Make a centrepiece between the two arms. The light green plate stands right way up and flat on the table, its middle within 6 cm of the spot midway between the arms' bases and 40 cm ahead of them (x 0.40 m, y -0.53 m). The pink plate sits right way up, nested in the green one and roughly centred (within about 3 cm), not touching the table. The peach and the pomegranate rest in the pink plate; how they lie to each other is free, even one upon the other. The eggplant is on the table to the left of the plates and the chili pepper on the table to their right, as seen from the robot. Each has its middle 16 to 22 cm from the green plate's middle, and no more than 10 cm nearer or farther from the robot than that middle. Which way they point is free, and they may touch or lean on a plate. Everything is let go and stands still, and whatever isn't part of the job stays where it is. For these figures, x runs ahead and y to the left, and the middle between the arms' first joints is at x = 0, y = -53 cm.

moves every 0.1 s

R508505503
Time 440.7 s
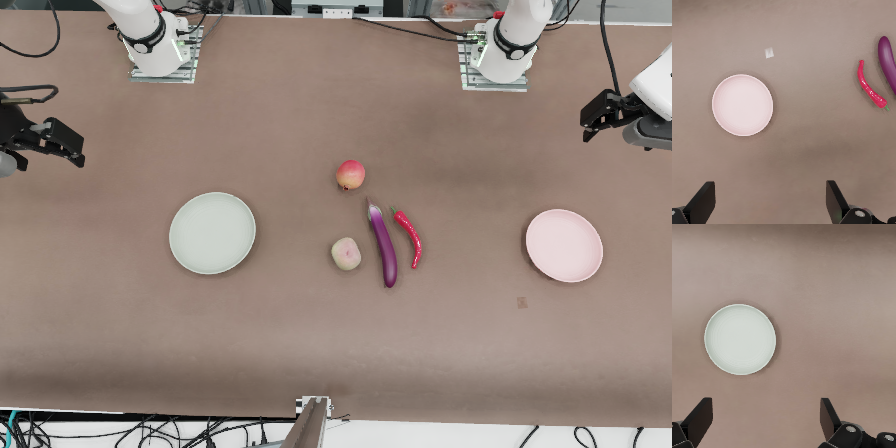C571 R385647326503600499400503494089e367592443 L611643338507600501403507522089e621588453

R515509506
R529518512
R541524516
R554532523
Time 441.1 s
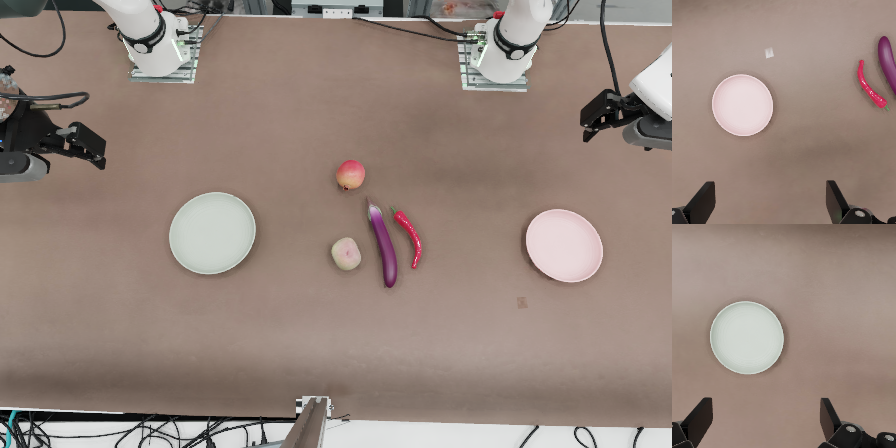C571 R394652327503600500400503493089e368592444 L611643338507600501403507522089e621588453

R561536530
R566539536
R567540539
R567540541498501501500
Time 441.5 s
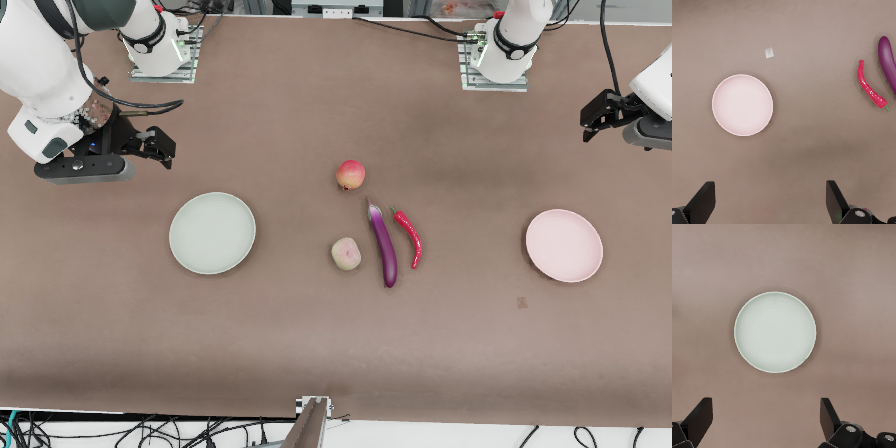C571 R416665335503600501400503493089e371592446 L611643338507600501403507522089e621588453

R566540540
R564540538498501502500
R563540536498500502500
R563540533498500503500
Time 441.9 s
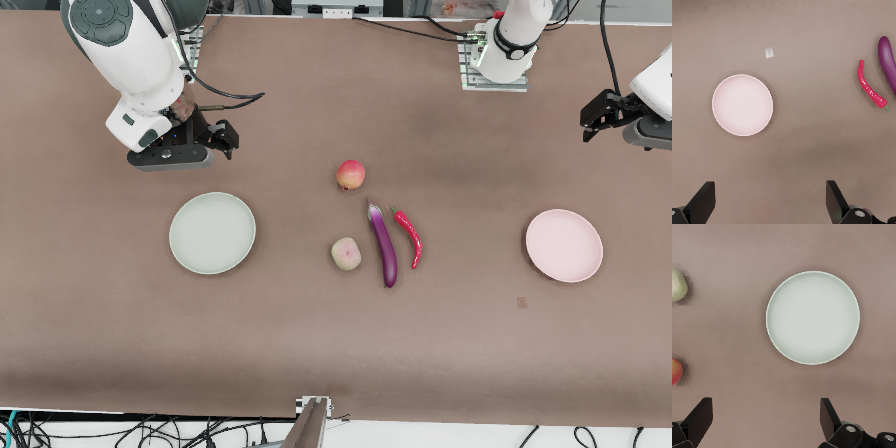C571 R438678347503600501400504493089e375592447 L611643338507600501403507522089e621588453

R565542529498500503500
R567545526498501503500
R569547524
R570547523
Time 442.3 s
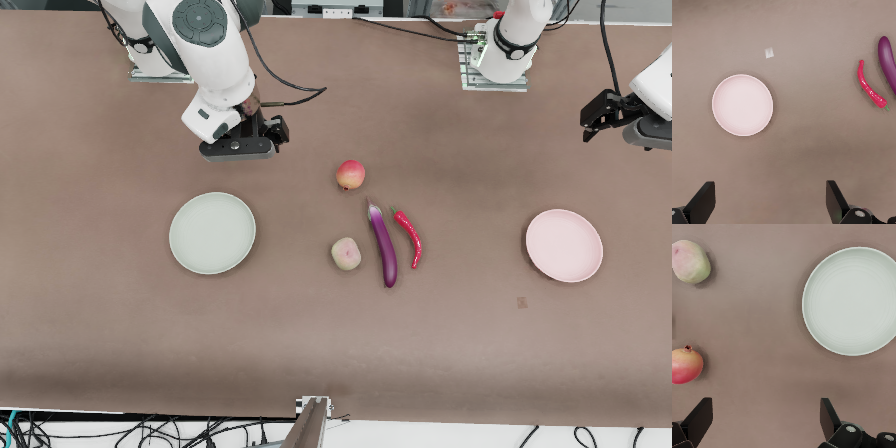C571 R459691358502600501400502493089e381594445 L611643338507600501403507522089e621588453

R570546522
R571544521
R573543520
R572541518499500501500
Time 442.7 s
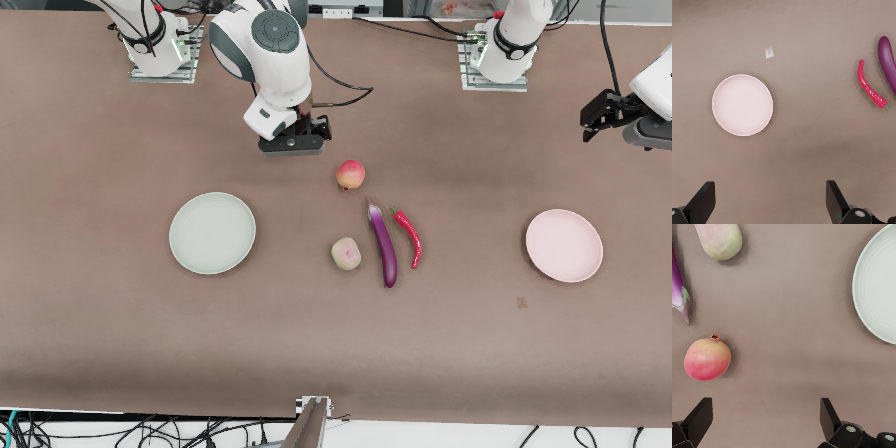C571 R479705368501600501400501493089e391600439 L611643338507600501403507522089e621588453

R571541516
R565539512
R560538509
R550537506
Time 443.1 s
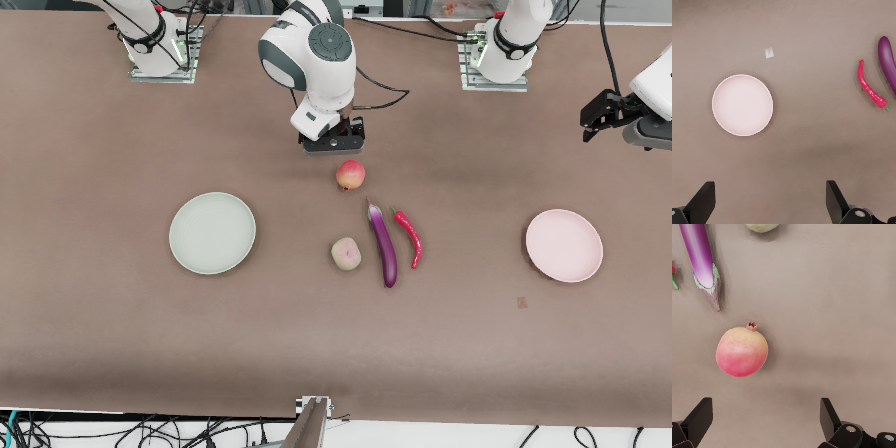C571 R497717375501600502400501492089e402608434 L611643338507600501403507522089e621588453

R542535504
R531532500
R523529497
R514523495
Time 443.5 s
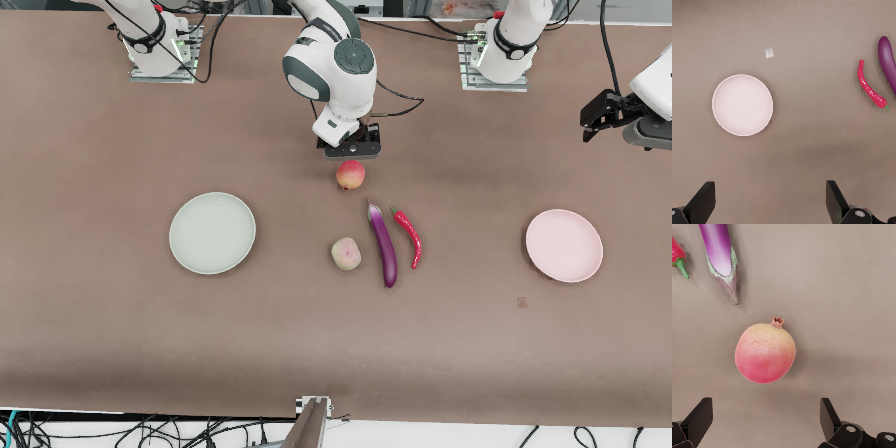C571 R506728378501600503400501492089e409616431 L611643338507600501403507522089e621588453

R508518493
R505510493497501501500
R504503493497501501500
R504499493497501501500
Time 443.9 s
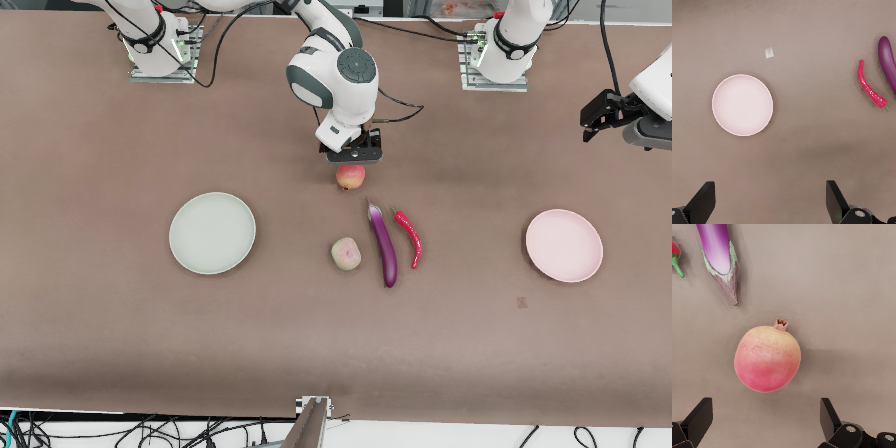C571 R507732378501600503400501492089e410618430 L611643338507600501403507522089e621588453

R503498494497500501500
R502498494497500501500
R502499495497500501500
R502499495497500501500
R502499495497500501500
R501499495
R501499495
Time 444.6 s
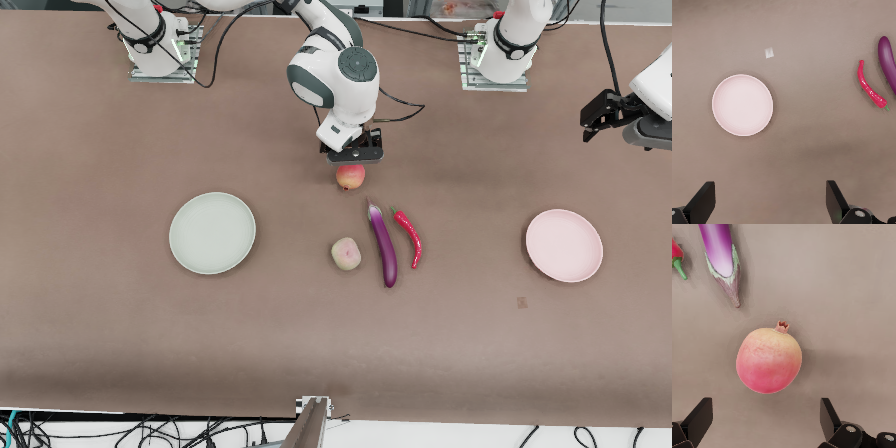C571 R507732377500600502400501492089e410618430 L611643338507600501403507522089e621588453

R502499496
R501499496
R501499496
R501500496
R501500496
R501500497
R501500497
R501500497
R501500497
R501500496
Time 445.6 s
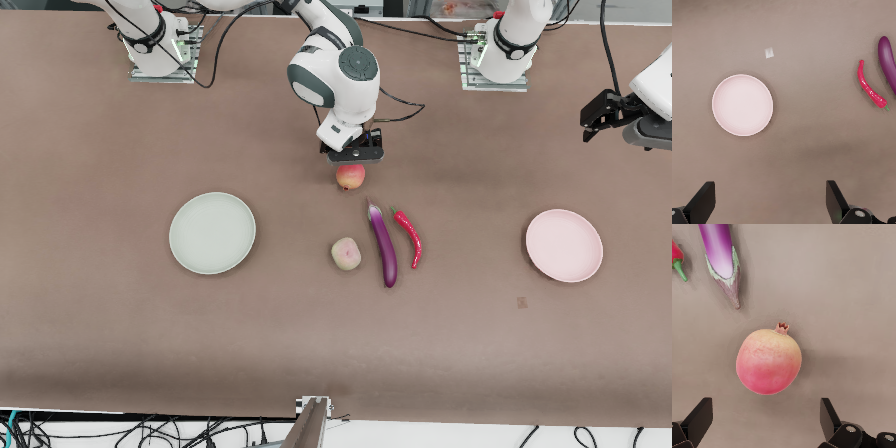C571 R507732377500600501400500492089e411618430 L611643338507600501403507522089e621588453

R502500497
R502500498
R502500498
R501500498
R501500498
R501500498
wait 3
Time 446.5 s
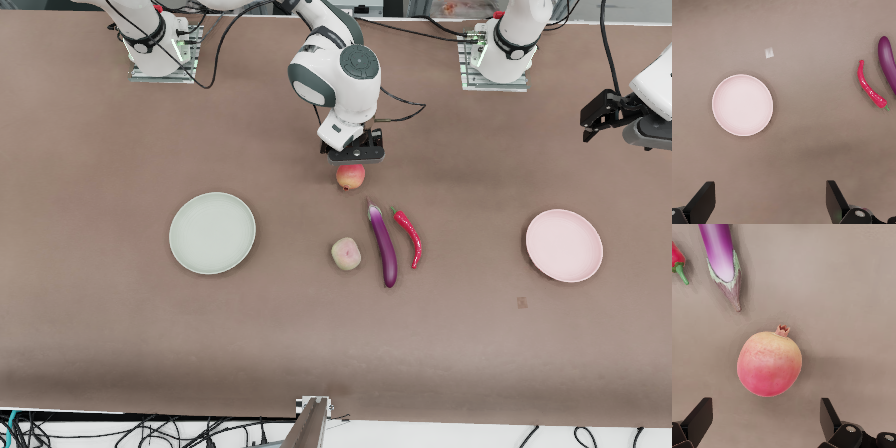C571 R507731376500600500400500492089e411618430 L611643338507600501403507522089e621588453

hold
hold
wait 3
R500507500
R501515499
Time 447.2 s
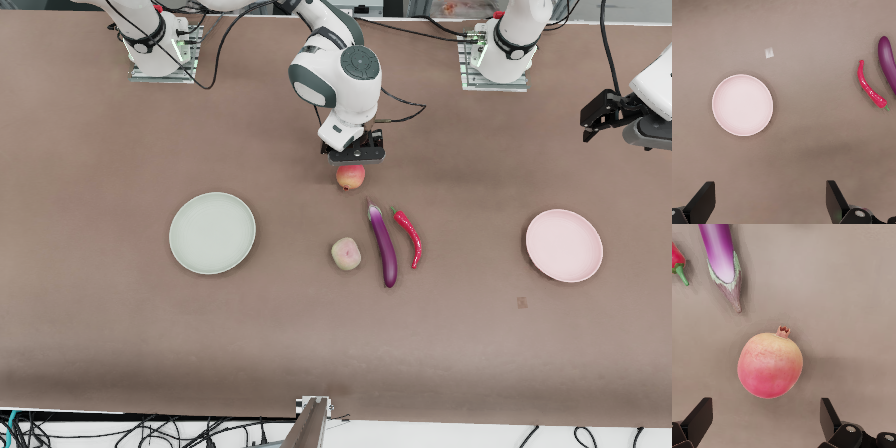C571 R507732376500600500400500492089e411619430 L611643338507600501403507522089e621588453

R501527498
R503536496
R503541494
R504541493
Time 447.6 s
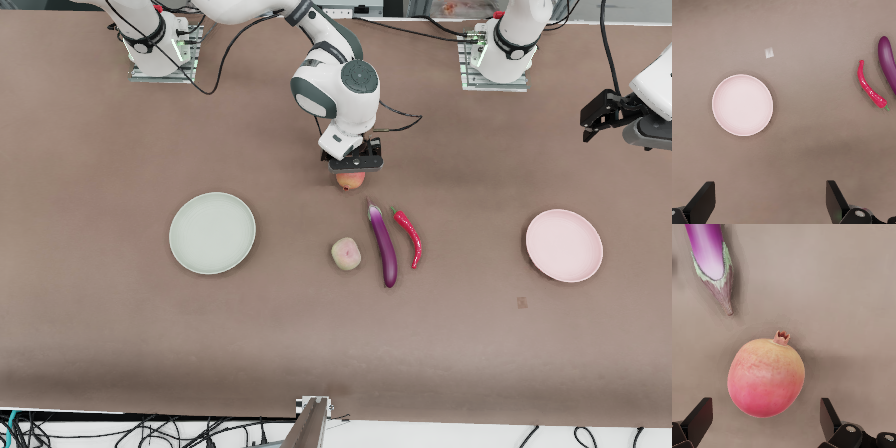C571 R507742375499600500400499492089e414623428 L611643338507600501403507522089e621588453

R504536492
R504530493
R503521494
R503515495
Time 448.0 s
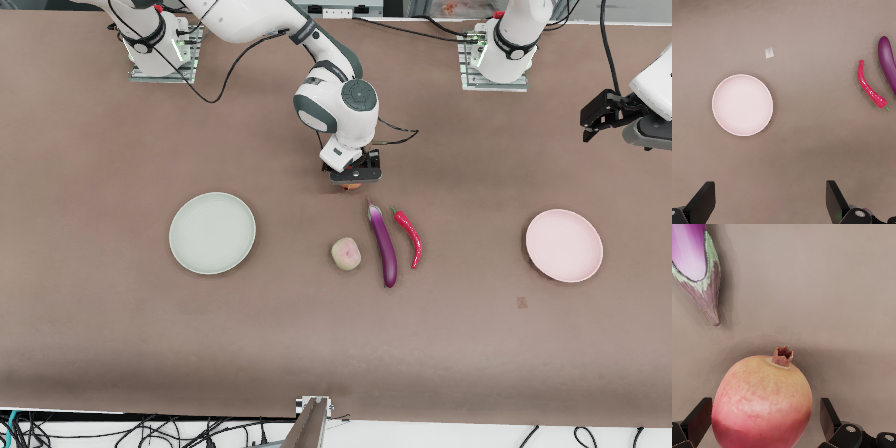C571 R507752374499600500400499493089e416629426 L611643338507600501403507522089e621588453

R503508497
R502503498
R502500499500500499460 L493507500
R501499499500500499460 L486513499500499500500
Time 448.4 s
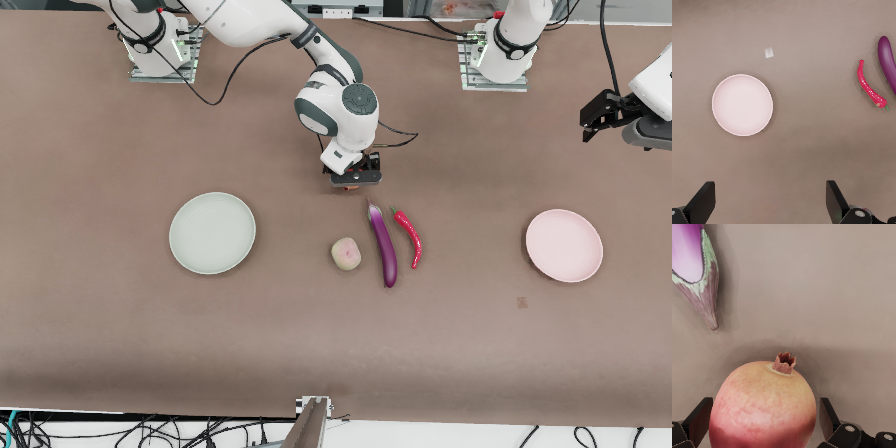C571 R508753373499600500400499493083e417630425 L611643338507600501403507522089e621589453

R501499499500500499460 L473526498500497500476
R500500499500500499460 L463536496499495501476
R500490500500500499460 L451548496499493501477
R500480500500500499460 L442556496499492502492
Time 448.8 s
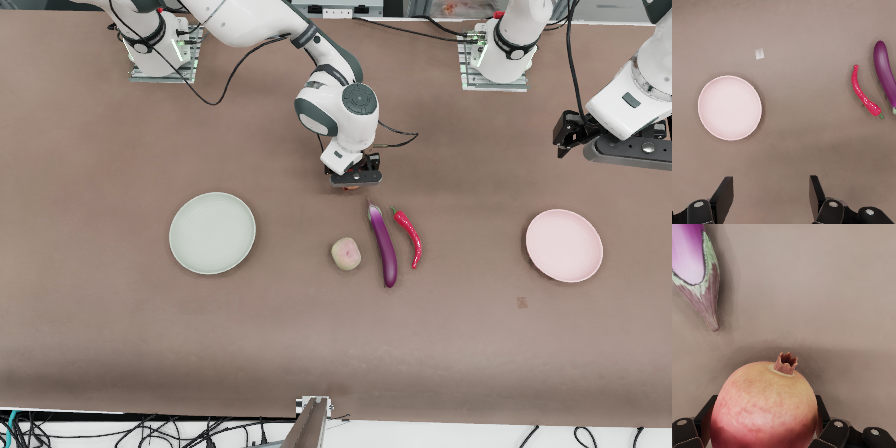C571 R508753373500600500400500493078e416630425 L601653336508600501402507517065e619589451

R490467503 L436562497499490502500
R478455507 L432565497500489503500
R450453515 L431566497500487504500
R425456522 L431565496500487504500
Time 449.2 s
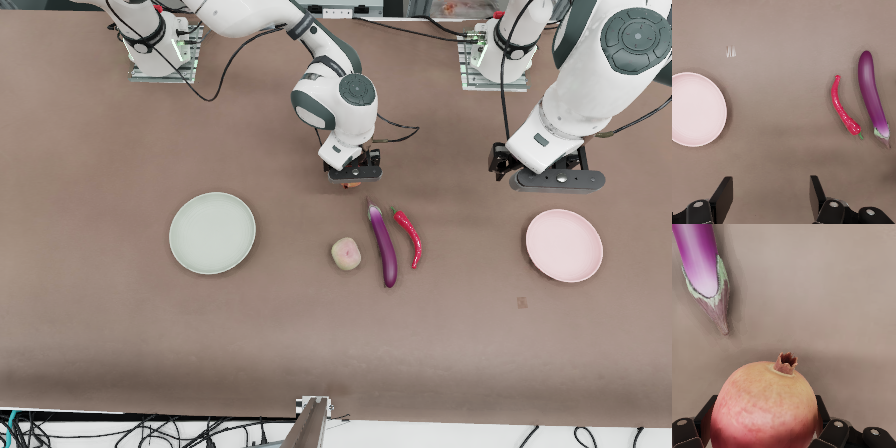C571 R506745371500600498400500493078e413624427 L581673335506600501400506507065e616591446

R403468530 L432565495499486504500
R392478535 L432564495499486504500
R387486541503499499490 L432564495499486504500
R388489544503499498490 L432563495500487503500
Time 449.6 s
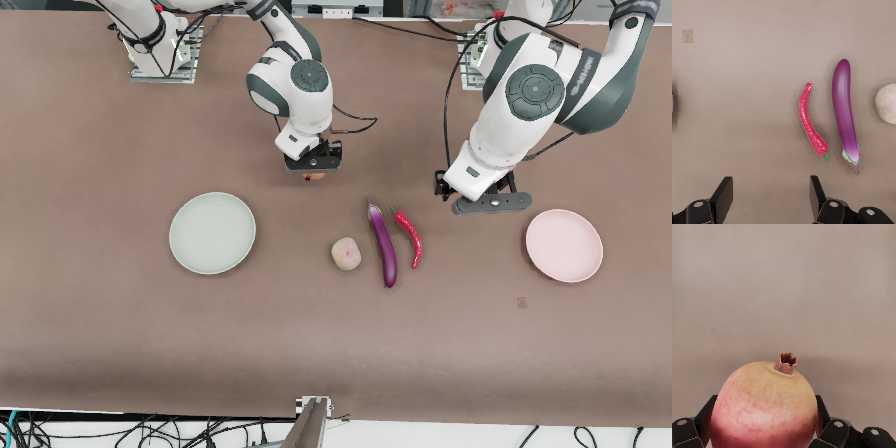C571 R480741375498600498400498493078e400608433 L560692334503600501400503493065e611595436

R393490544503499498490 L435562494500487502500
R398489543503499497490 L437559492499488502500
R406489539502500497490 L443554488499490501500
R414489536502500497490 L449550486498492500500
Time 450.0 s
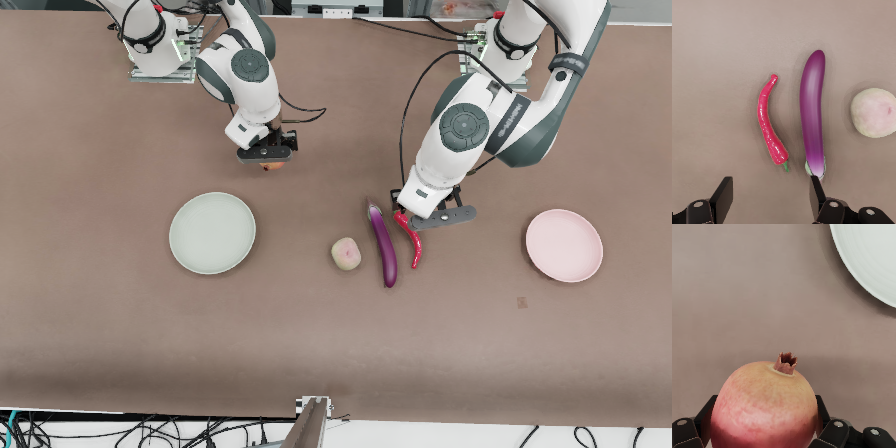C571 R452741382498600499400498493078e387597441 L542711335500600503402500482065e605602426

R424491532 L458546486498493500500
R432493528 L465543486498494500500
R444497524 L475537487498495499500
R452501521 L484533487498496499500
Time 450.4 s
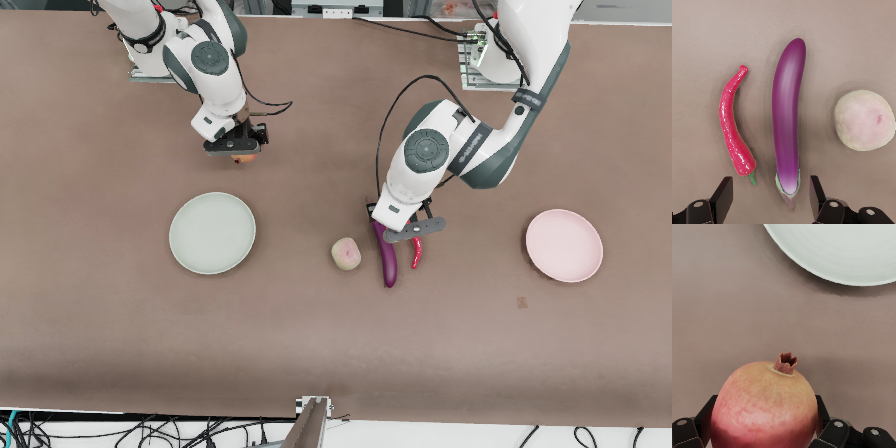C571 R435741387497600500400497492078e380592448 L532725334498600503403499476065e599610419

R467504518 L491525488497498498500
R477507515 L496519489497499498500
R486503512 L499510490497499498500
R491499509 L500503490497499498500
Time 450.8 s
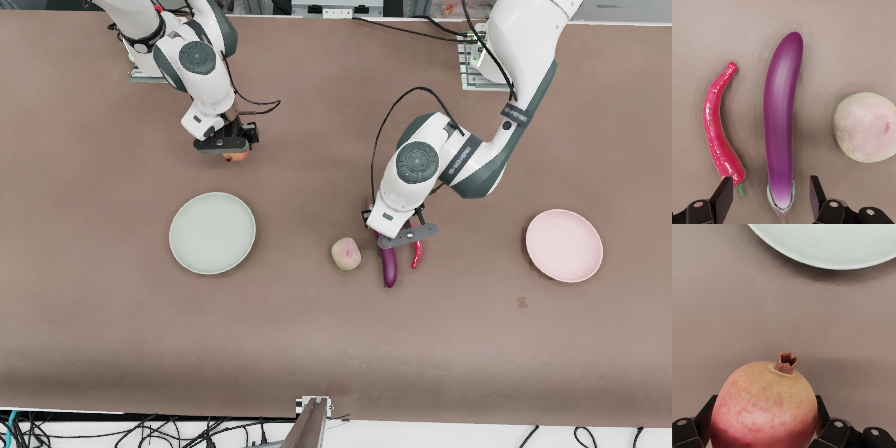C571 R429744389498600500400498493078e378592449 L530732333498600503403499475065e598614416

R492497507 L500499490497499498500
R493496506 L500498491497500498500
R493496506 L500498492497500498500
R493496506 L500499492497500498500
R493496506 L500499492497500498500
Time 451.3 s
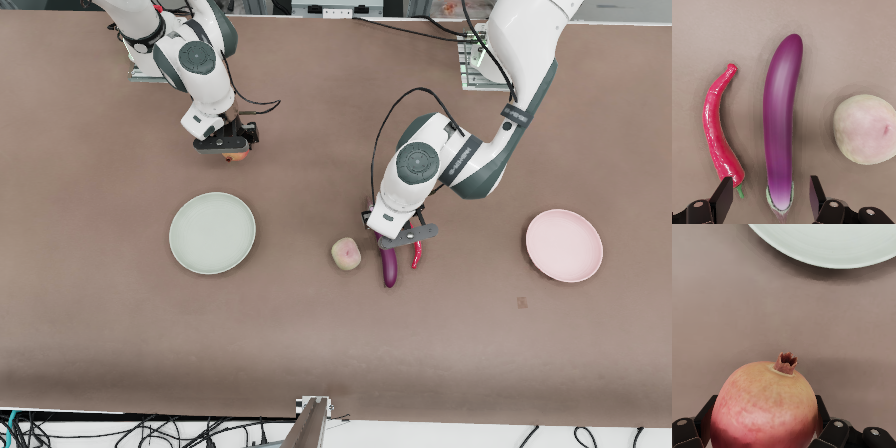C571 R429744389498600500400498493078e378592449 L530732333498600503403499474065e598614416

R493496506 L500499492497500498500
R493496506 L500499492497500498500
R494495506 L500499492497500498500
R496494505 L500499494
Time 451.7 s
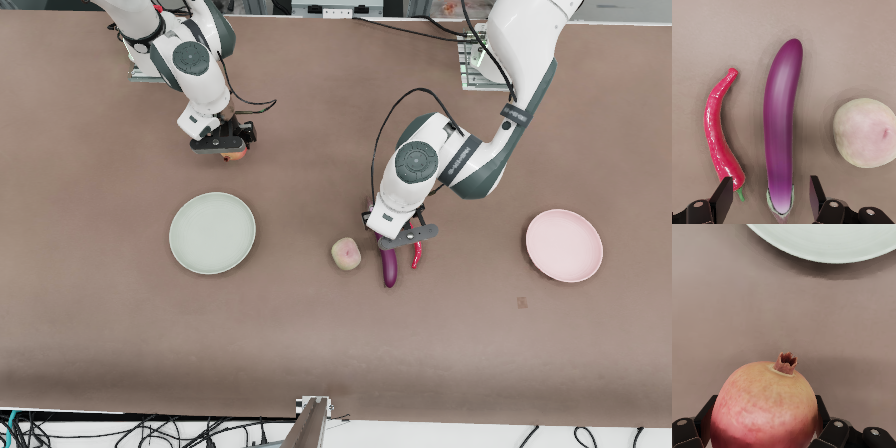C571 R428744390500600501400500493078e378591449 L530731332499600502403500474065e597614416

R499494503 L499500496
R501496502 L500501498
R502497501 L500501498
R502499502 L501501498
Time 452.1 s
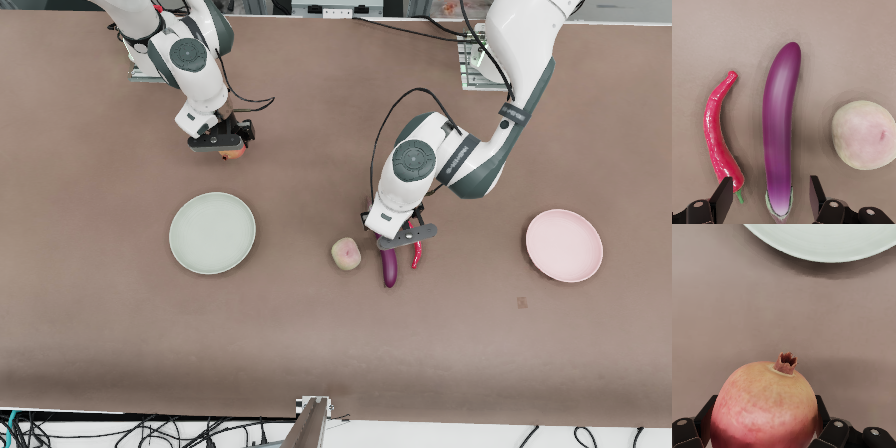C571 R427744391500600500400500493078e377591451 L530731331500600501403500474065e597614416

R502499502 L501501498
R502499502
R502499501
R502498501
R502498501
R502498501
R502498501
R502499501
R502499501
hold
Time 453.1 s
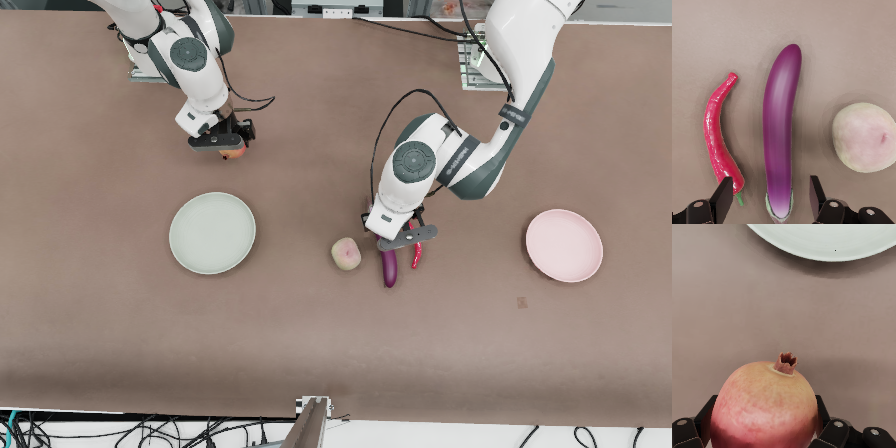C571 R427743391500600500400500493078e377591451 L530731331500600500403500474065e596614416

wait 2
R500506500 L500508499
R500514500 L500517498
R500521500 L500530495
R500527499 L501540493
R501529499 L501545491
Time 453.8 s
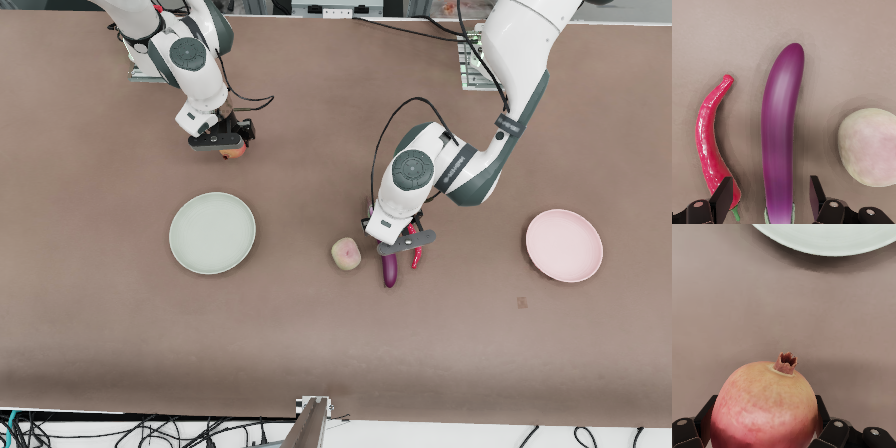C571 R427745392501600500400501493078e377591450 L531739330500600500403500474065e596618413

R501529497 L501546489500499500500
R501524496 L500540489
R501519495 L499534490
R501515494500500502514 L499525492
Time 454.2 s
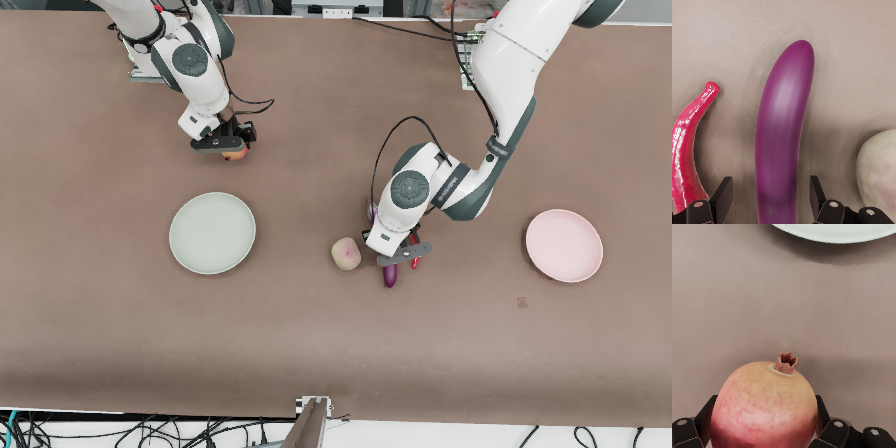C571 R427749393501600501400502493078e379593447 L532752327500600501404500473065e594625409

R501512493499500502511 L499517493
R502511493499500502511 L499509495
R502510494500500502508 L499503497
R502500495 L499500498500500500460
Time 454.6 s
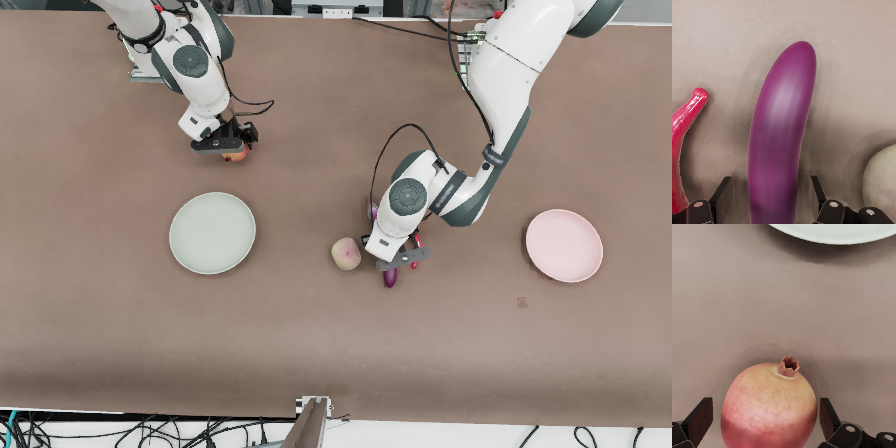C571 R427750392501600500400501493089e379593446 L531756326500600500404500473065e593628407

R502491495 L499498499500500500460
R501474496500500501500 L500499500500500500460
R500458497500500500500 L500500500500500500460
R485456481500501496460 L501500501500500500464
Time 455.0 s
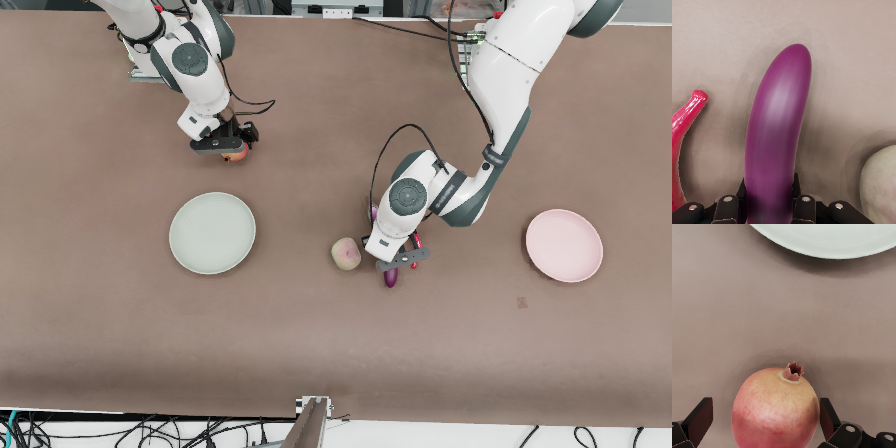C571 R428745390502600500400502493089e377592449 L531755326500600500404500473034e593628407

R469458465501501492460 L501501501500500500466
R452472449501502487460 L501492501500500500466
R442485439501502485460 L501483502500500500466
R440496434502502483474 L502470510501501500490
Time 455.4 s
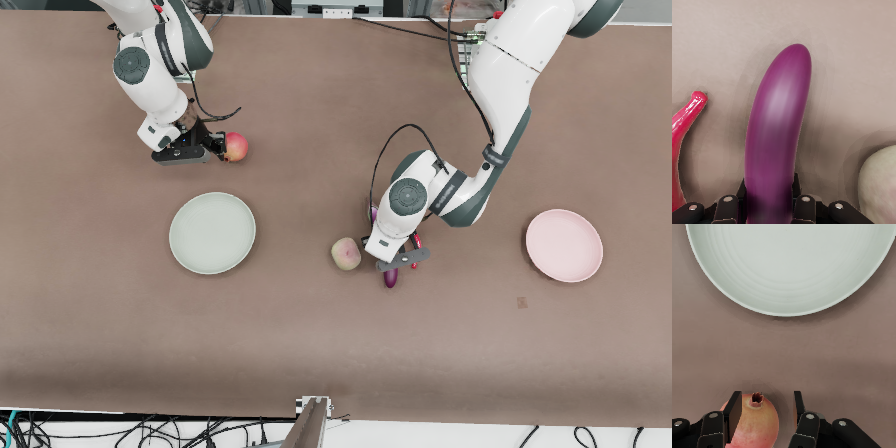C571 R415736375516599499401515496040e371590453 L531755325499600500404499473034e593627407

R444500432502502482483 L503457519501502500490
R452504432502502482500 L507454543501506499490
R457508431503502482500 L510455567502511499490
R463511435503501484500 L516466590502516499490
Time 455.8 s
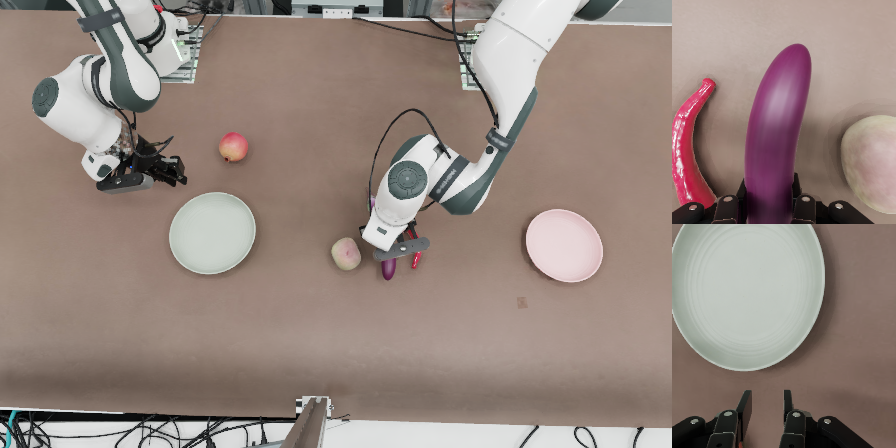C571 R397733357533594497406533499031e367591446 L529745331499600499402499478034e595620412

R466513438503501486500 L521476603502519499490
R471513444503500488500 L524485604501520499490
R475513449503500490500 L526490601501520499490
R480512457502500492500 L526492592500519500490
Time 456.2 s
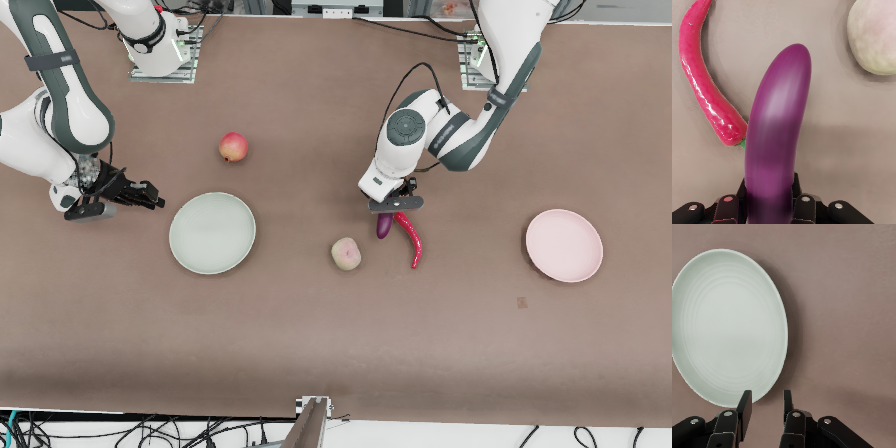C571 R387734342544590498410544501031e364596434 L531743357500600501400500496034e598607424

R483511462502500493500 L524492583500517500490
R488510471502499495500 L523494572500514500490
R491509477502499496500 L521495564500512500490
R495509484502499497500 L519498553500509501490
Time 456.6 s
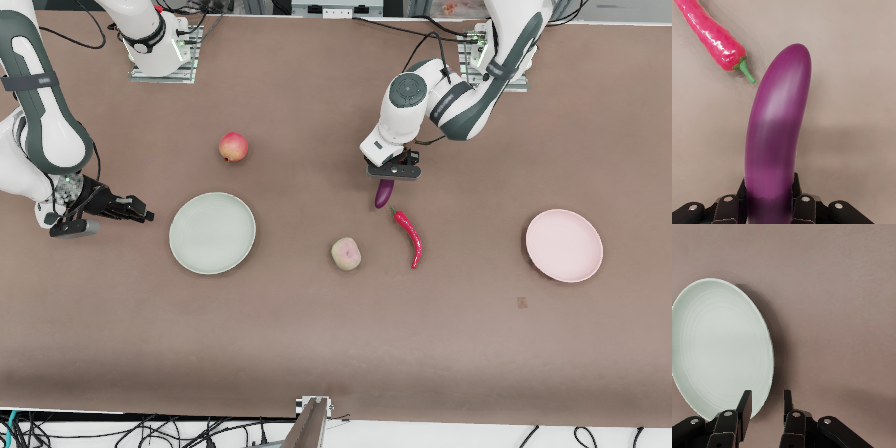C571 R382734334547588498412547502031e362600428 L533743376500600501400500510034e600600433

R499509490 L517501546500507501490
R501509494 L515504534500505501490
R502509496 L512506524500503500490
R501509496 L510502516
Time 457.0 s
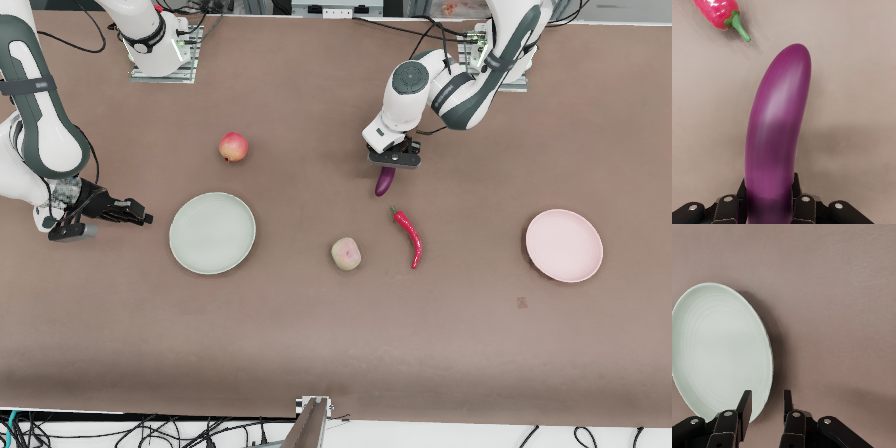C571 R382734333548588498412548502031e362601426 L535746384500600501401500514034e601598435

R501508496 L509498511
R500507496 L508497508
R500505498 L508496507
R500503499 L508496507
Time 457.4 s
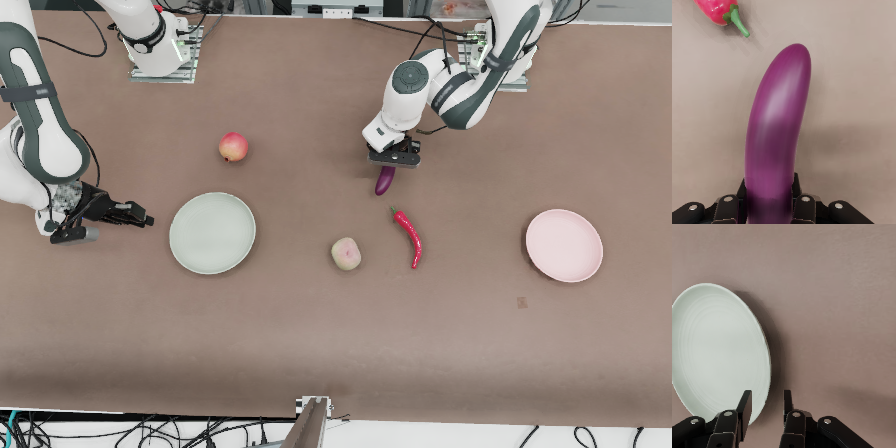C571 R382736332548587499413548502031e362602425 L535747384500600501401500514034e600598435

L508496507
L508496507
L508496507
L508496507
R501502499 L507495506
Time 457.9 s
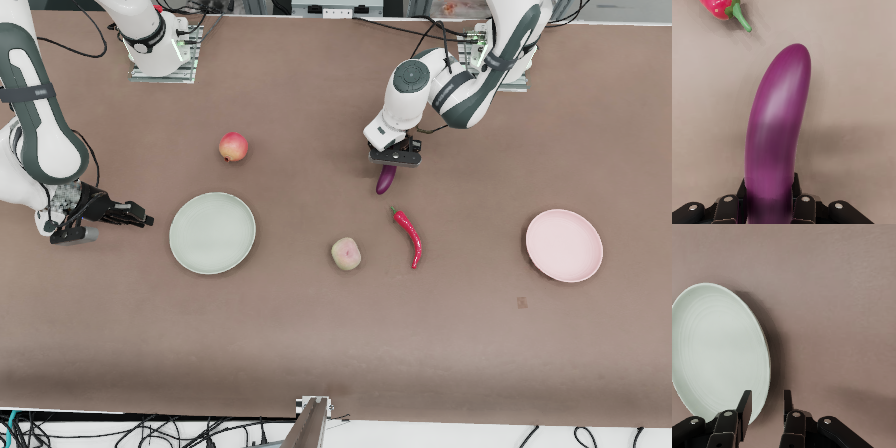C571 R382736332549587499413549502031e362602425 L536747385500600501401500514034e601598436

R501501499 L505495504
L503495502
L502496502
L502497501
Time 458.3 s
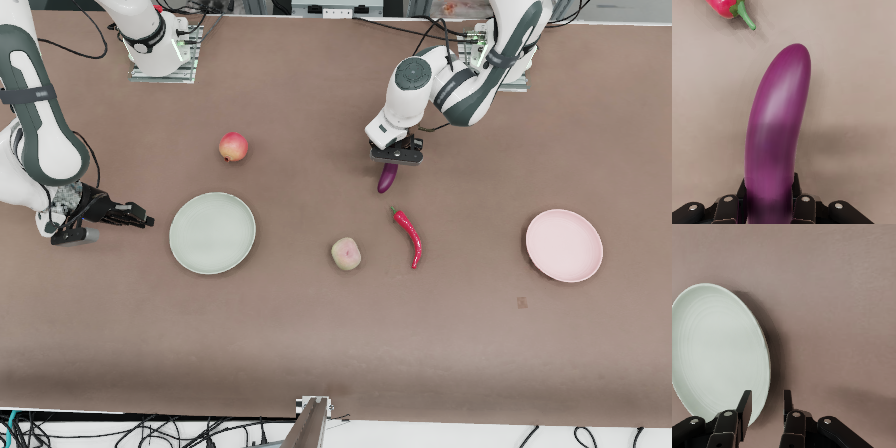C571 R382736332549587499413549501031e362602424 L537746386501600501401500514034e601598437

L502497502
L501497501
L501497501
L501497501
L501497501
L501497501
L501497501
L501497502
L501498502
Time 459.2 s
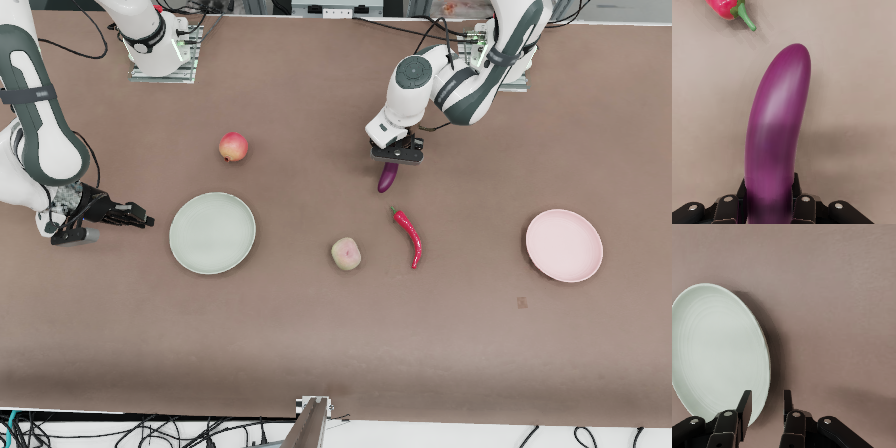C571 R382736332549587500413549501031e362602424 L537746386501600500401500515034e601597437

hold
hold
hold
hold
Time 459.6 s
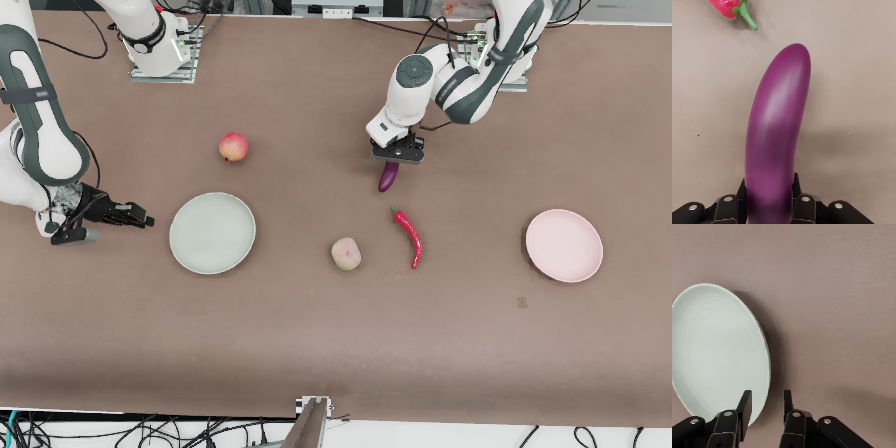C571 R382736332549587500413549501031e362602424 L538745386501600500401500515034e602597438

hold
hold
hold
R505505500 L499507500
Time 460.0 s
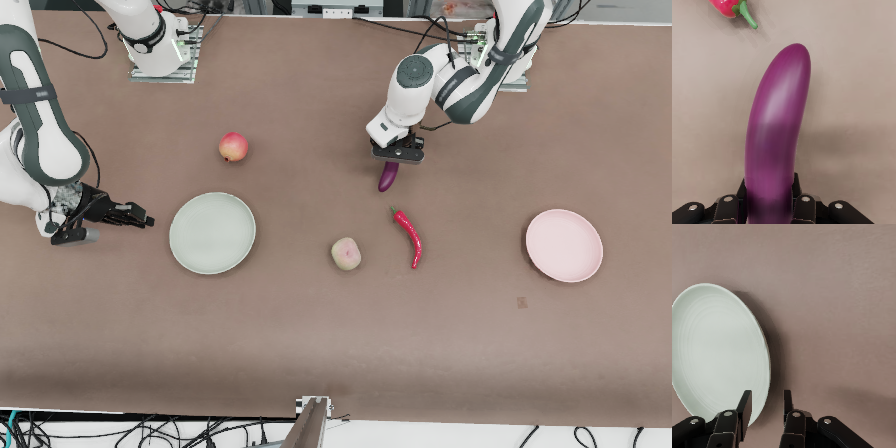C571 R382736332549587499413549501031e363602424 L537745386500600501401500515034e601597438

R510510499 L499514500
R516521498 L499521500
R519531498 L499527499
R520538497 L499528497
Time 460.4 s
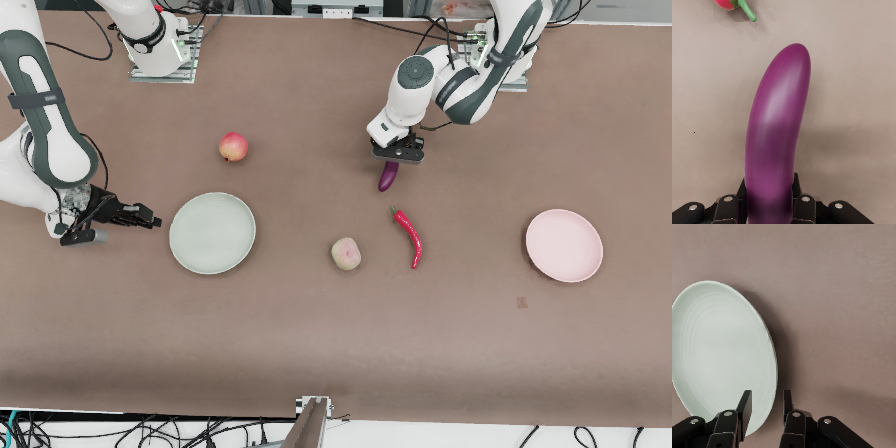C571 R386740333550587500413550502031e364604422 L538748387500600501401500515034e601598437

R519541496 L498527496
R516537495 L498522495
R513532493 L498517494
R509525492 L497512493499500499531
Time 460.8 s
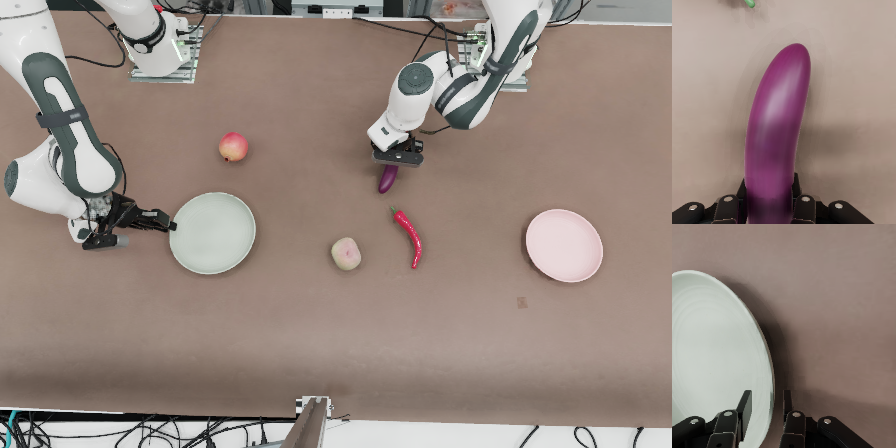C571 R391750333549587501413549503031e366608417 L538752388499600502401499515034e600599435

R507519492 L497510493499500499531
R505513493 L496510493498500499531
R503508494 L496510493498500499524
R502506494497499501470 L497500493499500499512
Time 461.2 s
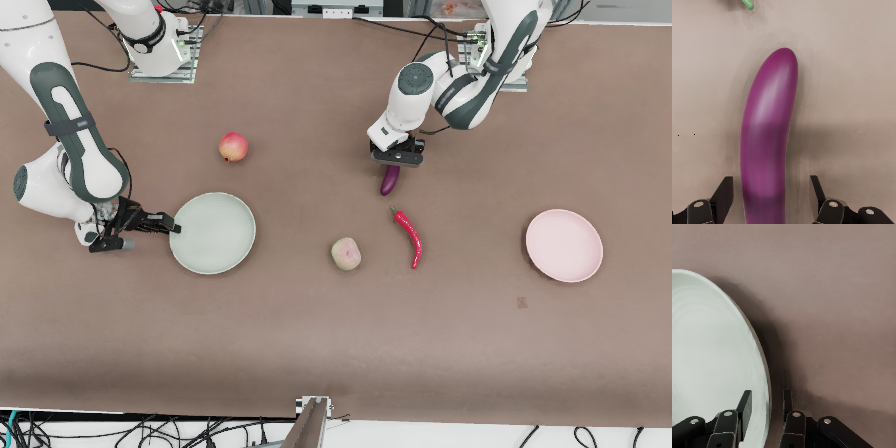C571 R393753333549587501413549503030e366610415 L538752388499600501401499515065e600599435

R501504495497499501470 L497490494
R501504495497499501471 L499471493
R501505496498499501487 L501453493499499500500
R502505496 L526450485500498501465
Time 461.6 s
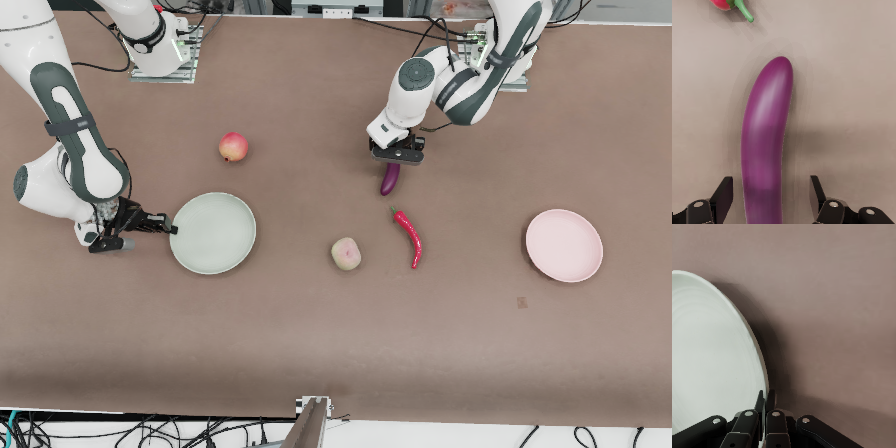C571 R393753332549587501413549503005e366610415 L537746387498600501401498514065e602597438

R502505496 L551453477500498503465
R502495496 L578469470500497504466
R502486496 L594485468500496505481
R512472500 L598496469500495505500
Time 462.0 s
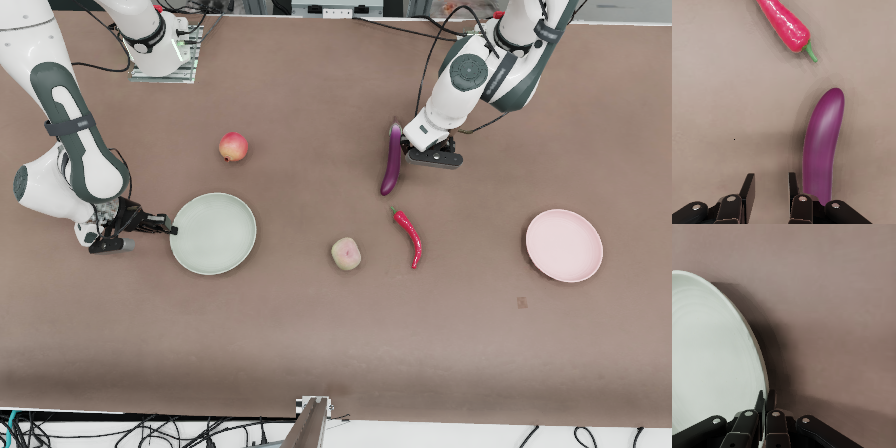C571 R393752332549587500413549502005e367609416 L557735377492600501401492511031e610591448

R521459506498497501496 L595501468499494506500
R543456518499493501496 L591502467499494507500
R560457530500489501496 L588501466499494508500
R574470541501485502496 L587500465500494509500
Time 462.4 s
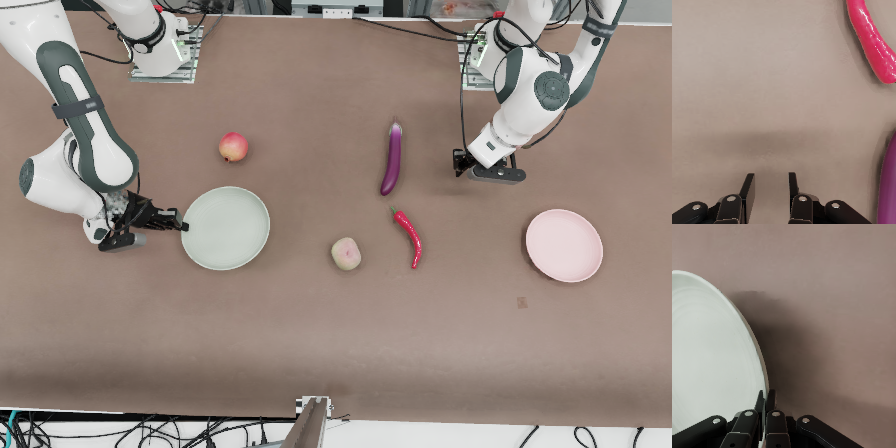C571 R406742333551586501414551496005e370606420 L585735368484599500401484505031e617590449

R580482547501482503496 L586500464500494509500
R580491548501480504496 L586500465501494509500
R578496545500479504496 L584501463502494510500
R573498540499480504496 L583502460502495510500
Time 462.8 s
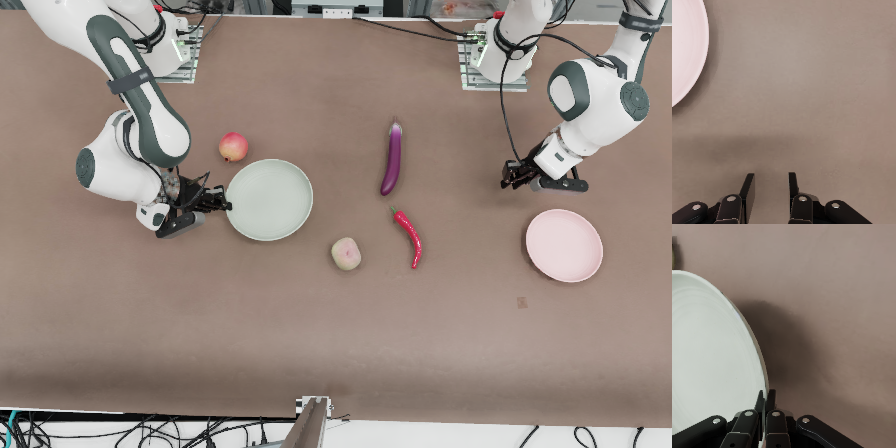C571 R434739347550586513417552480005e377604425 L612733359475597496403475499031e623590447

R570498535498481504496 L583506456502495511500
R564499528498483504496 L584510455503495511500
R561500522498485503496 L586513453504495511500
R554504516498488503496 L585515454504495510500
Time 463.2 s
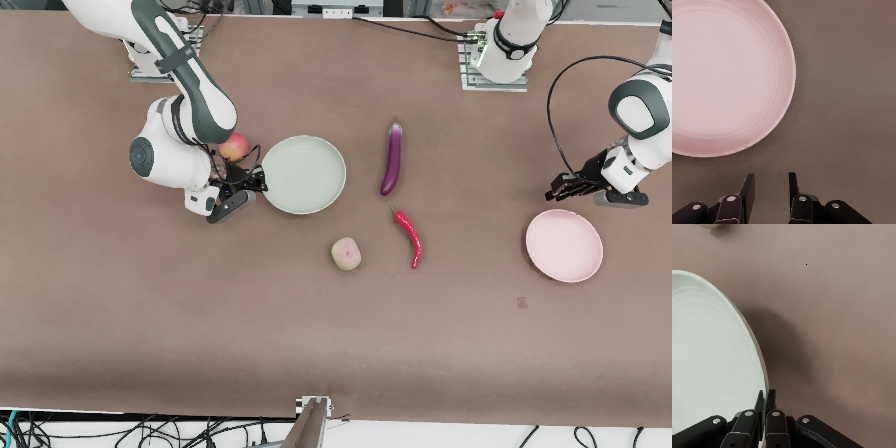C571 R455738358547586521421551466005e383604426 L637731350466594493406465494031e631593440

R548508512498490503496 L584516454504496509500
R539512507498492503496 L578517457503496508500
R534514504498494503496 L572517460503497508500
R523516500498496503496 L564517465503498507500
